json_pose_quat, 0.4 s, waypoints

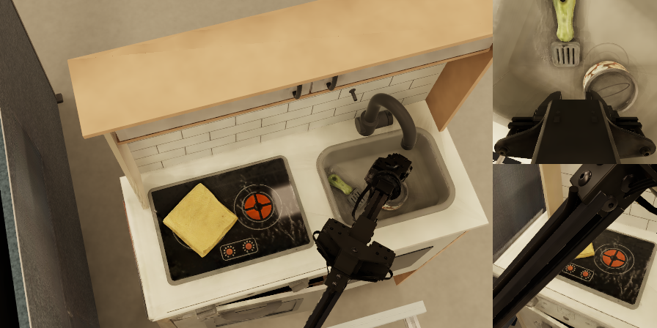R 306 -282 -4, -3 1 -100, 57 -82 -2, 27. Camera -1 47 1123, 36 -8 -93, -21 -98 0
{"arm": {"position": [0.306, -0.282, -0.004], "rotation": [0.008, -0.955, -0.297, 0.011], "gripper": 0.027}}

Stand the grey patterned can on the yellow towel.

{"arm": {"position": [0.305, -0.284, -0.008], "rotation": [0.000, -0.956, -0.294, 0.002]}}
